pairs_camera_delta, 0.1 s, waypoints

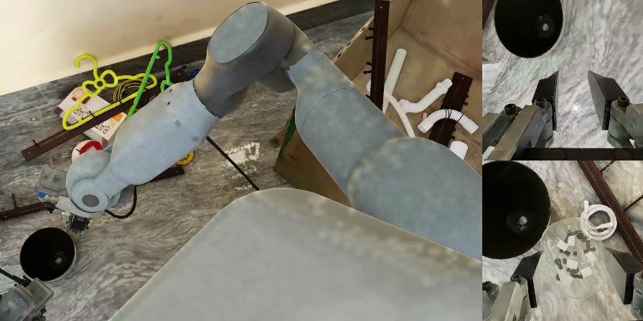R -343 121 1122, -36 30 88, 19 -90 39, 51. L -384 269 1001, -5 3 100, 75 66 2, 26. Camera 1202, 0 -37 -93

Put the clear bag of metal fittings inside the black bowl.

R: position x=-10 y=+14 z=-5 rotation rx=+0.2 ry=+1.0 rz=+1.1 grip=-41 | L: position x=+0 y=+0 z=+0 rotation rx=+0.1 ry=+0.2 rz=+0.3 grip=+1
